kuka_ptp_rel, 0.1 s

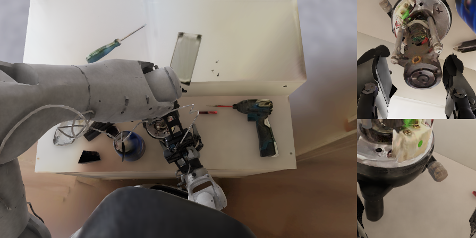R joints -104 -92 69 -97 -118 -16 -9, 366 55 48, 76 64 -13, 65 -73 21, 120. L joints 125 86 -119 -105 37 -40 1, 369 104 178, 1 1 -100, -67 74 0, 55. Camera 194 -4 984, 22 7 -97, 29 -96 0

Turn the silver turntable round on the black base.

L: PTP_REL {A1 -0.07, A2 0.21, A3 0.17, A4 0.09, A5 5.63, A6 0.61, A7 3.92}
L: GRIP(14.1)
